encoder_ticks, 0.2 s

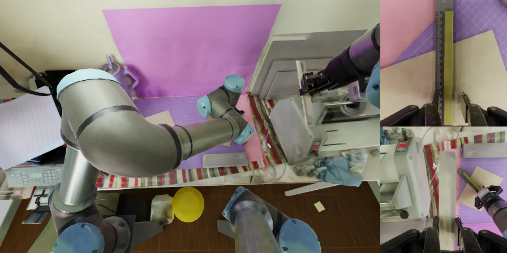R joints 54 -117 107 -96 -80 -33, 399 -371 399, 31 0 -95, 0 100 0, 23. L joints 35 -52 87 -126 -90 -101, 502 -175 24, 0 0 -100, -72 69 0, 33. Camera 66 -7 779, 49 0 -87, -2 -100 0
2666,722,3262,959,1137,1667,23,2449,1455,3038,619,1023,904,33

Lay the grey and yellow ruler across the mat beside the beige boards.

2666,722,3262,959,1137,1667,0,2450,1458,3039,616,1023,905,34
